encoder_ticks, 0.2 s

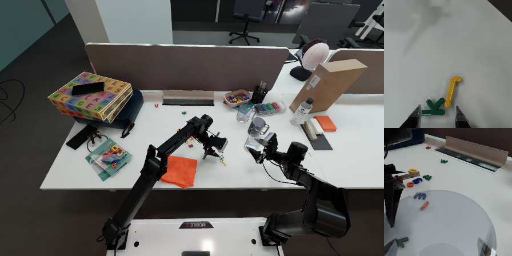R joints -22 82 33 22 -64 -25, 357 -283 143, 70 68 -22, 69 -72 -1, 65. L joints -39 150 140 -64 46 81, 351 -138 58, -32 -67 -66, -84 53 -13, 26. Camera -78 34 817, 62 -3 -79, -2 -100 3
1792,2980,2429,2293,1324,1759,65,1606,3752,3636,1316,2567,2974,26

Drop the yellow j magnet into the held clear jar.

1792,2980,2429,2293,1324,1759,24,1606,3777,3653,1287,2557,3001,26
